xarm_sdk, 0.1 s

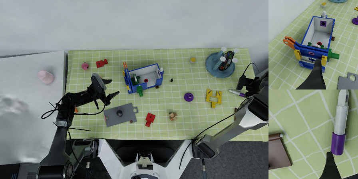R 296 -601 51, 0 -12 -99, 91 -42 6, 39. L 270 144 252, 46 -70 -54, -85 -52 -5, 64. Camera -4 -1 999, 33 5 -94, 0 -100 -6
right.set_servo_cartesian([296.4, -601.3, 51.1, 176.8, 6.4, 64.9])
right.set_gripper_position(327)
left.set_servo_cartesian([270.1, 144.1, 252.5, -175.0, -56.9, -62.8])
left.set_gripper_position(543)

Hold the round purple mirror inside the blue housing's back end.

right.set_servo_cartesian([295.5, -595.9, 37.1, 179.4, 3.9, 65.1])
right.set_gripper_position(335)
left.set_gripper_position(545)
